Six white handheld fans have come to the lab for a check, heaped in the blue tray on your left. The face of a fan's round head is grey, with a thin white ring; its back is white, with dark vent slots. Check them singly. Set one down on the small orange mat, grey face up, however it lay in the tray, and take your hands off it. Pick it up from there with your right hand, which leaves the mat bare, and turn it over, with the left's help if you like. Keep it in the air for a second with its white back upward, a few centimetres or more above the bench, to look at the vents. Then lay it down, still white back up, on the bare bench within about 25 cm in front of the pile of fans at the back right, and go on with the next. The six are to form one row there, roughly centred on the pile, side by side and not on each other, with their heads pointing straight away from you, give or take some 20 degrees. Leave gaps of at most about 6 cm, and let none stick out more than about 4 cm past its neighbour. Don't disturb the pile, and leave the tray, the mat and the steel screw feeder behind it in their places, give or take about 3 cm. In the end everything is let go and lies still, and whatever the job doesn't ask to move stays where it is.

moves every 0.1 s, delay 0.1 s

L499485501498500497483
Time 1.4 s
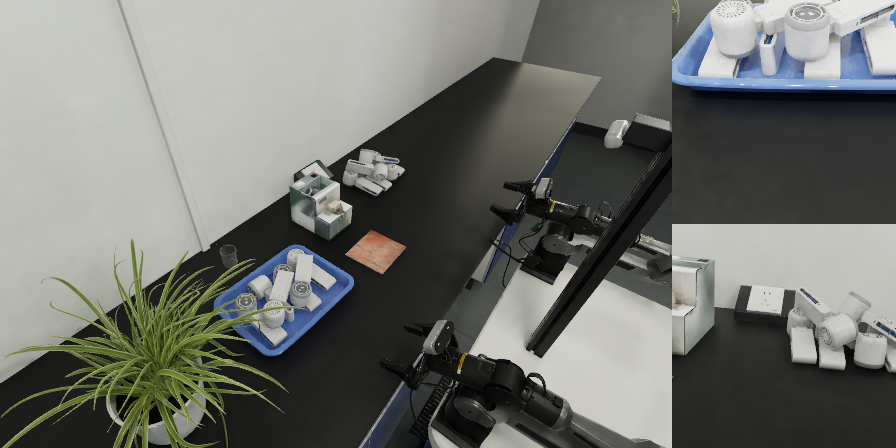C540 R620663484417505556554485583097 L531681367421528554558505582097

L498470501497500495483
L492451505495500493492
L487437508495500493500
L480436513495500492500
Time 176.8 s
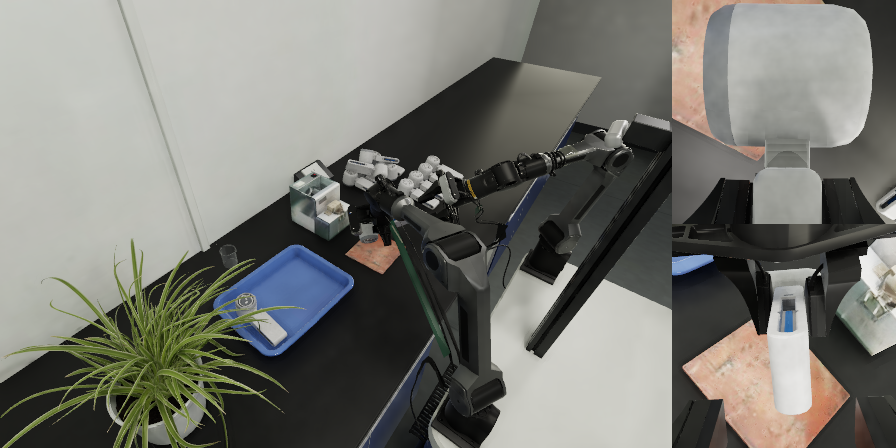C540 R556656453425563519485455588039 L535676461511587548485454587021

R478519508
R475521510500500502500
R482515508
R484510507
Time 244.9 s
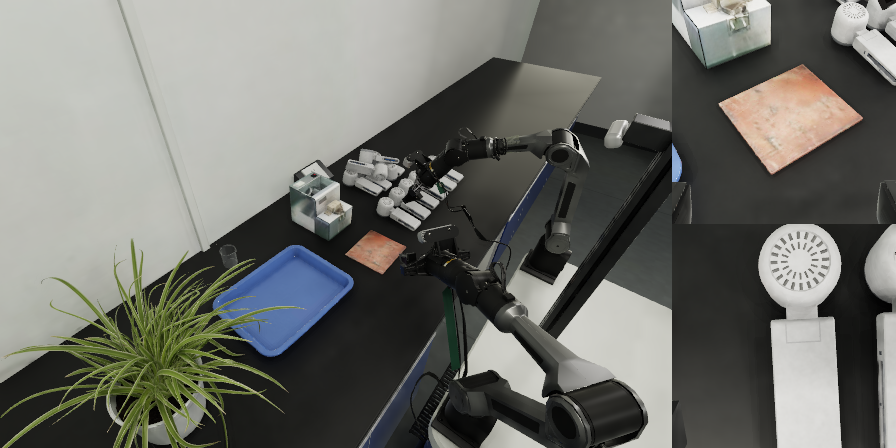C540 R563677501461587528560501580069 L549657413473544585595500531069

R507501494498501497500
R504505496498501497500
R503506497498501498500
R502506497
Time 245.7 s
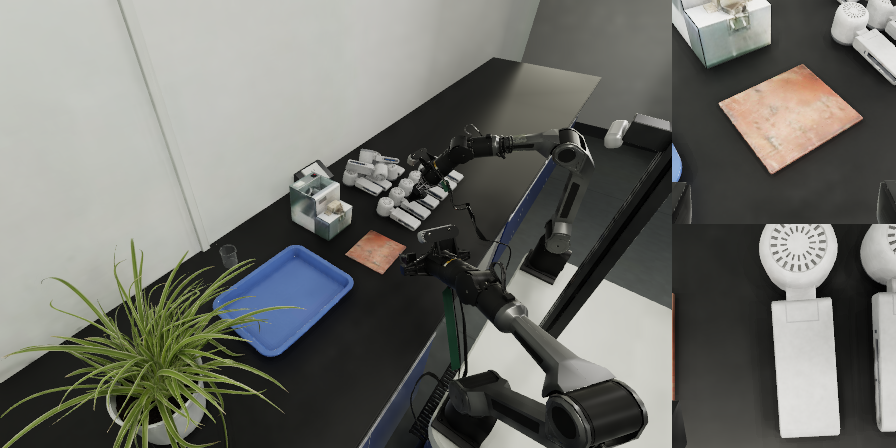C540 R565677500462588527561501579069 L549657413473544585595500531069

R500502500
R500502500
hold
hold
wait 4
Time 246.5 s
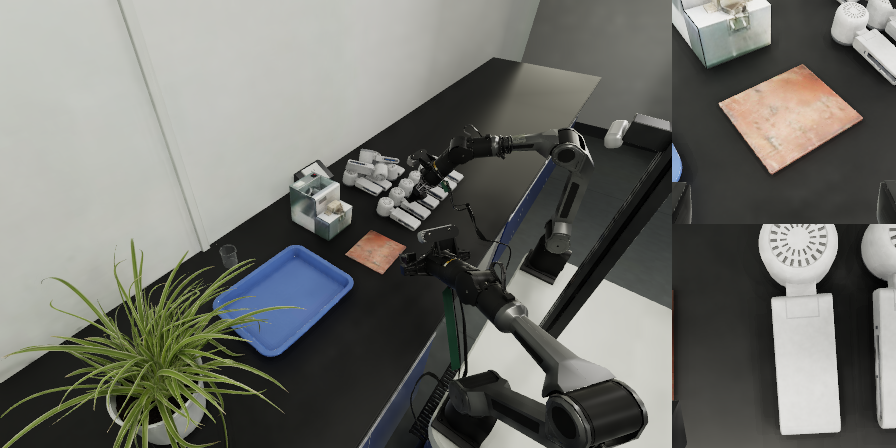C540 R565677499463589527561501579069 L549657413473544585595500531069

hold
hold
hold
hold
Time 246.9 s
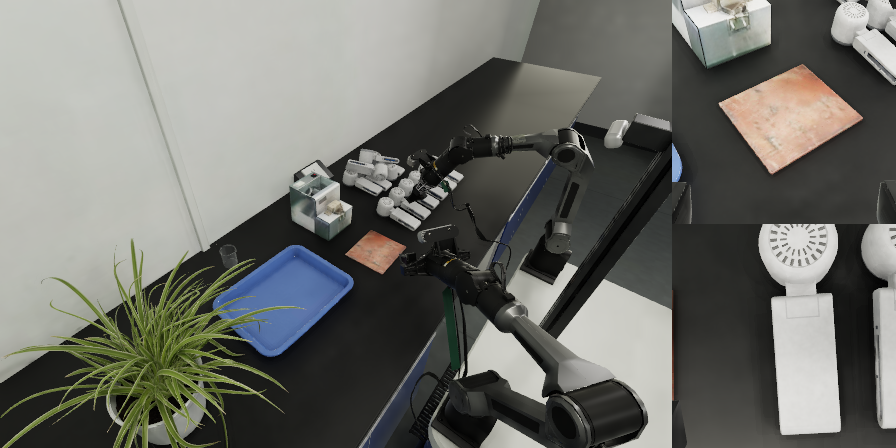C540 R565677499463589527561501579069 L549657413473544585595500531069

hold
hold
hold
hold
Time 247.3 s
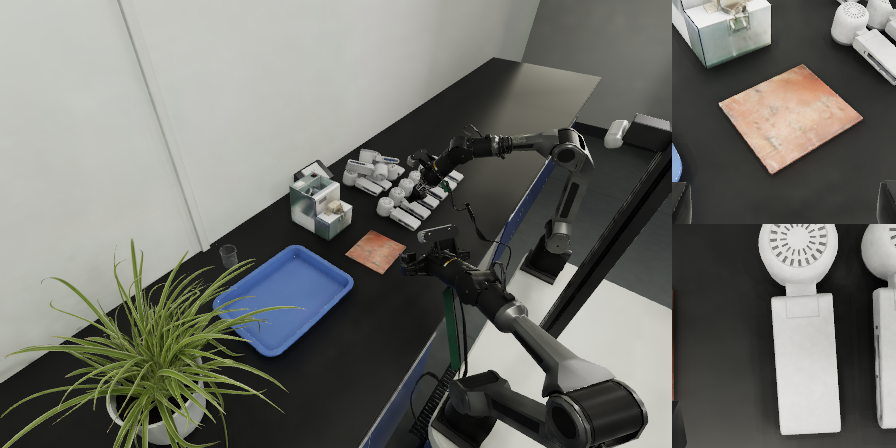C540 R565677499463589527561501579069 L549657413473544585595500531069

hold
hold
hold
hold
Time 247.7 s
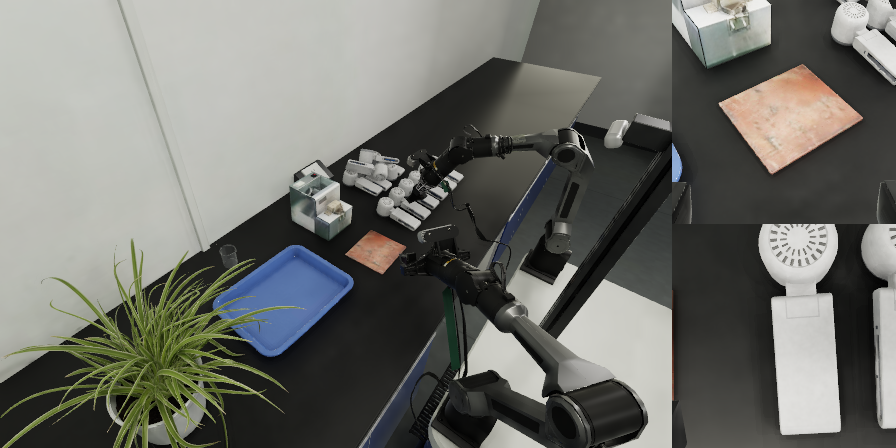C540 R565677499463589527561501579069 L549657413473544585595500531069

done
